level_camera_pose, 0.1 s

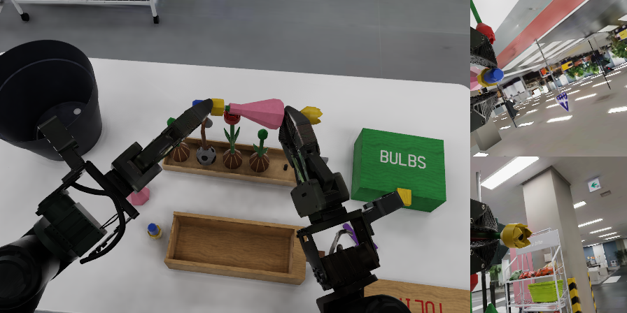R 85 578 353, -32 -21 92, -25 96 13, 8. L -45 543 343, 69 -2 72, 29 -91 -29, 33. Camera 831, 0 90 43, 100 0 0
R521645338468479592475596513008 L489636336569498572529409471033

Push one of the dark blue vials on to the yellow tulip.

R522645339468479592475596513004 L488636336569499572529409471034
